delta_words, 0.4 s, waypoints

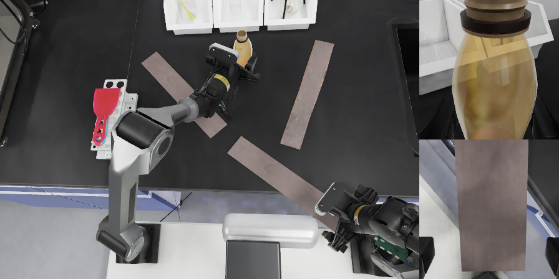R 208 801 81, -15 98 12, 63 1 77, 87. L -6 750 540, 49 24 84, 86 0 -50, 50. Camera 834, -13 93 35, 99 14 0

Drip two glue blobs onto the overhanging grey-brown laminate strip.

R right 1 down 1 near 1 tipaway 0 close 1 L right 0 tipaway 0 close 40
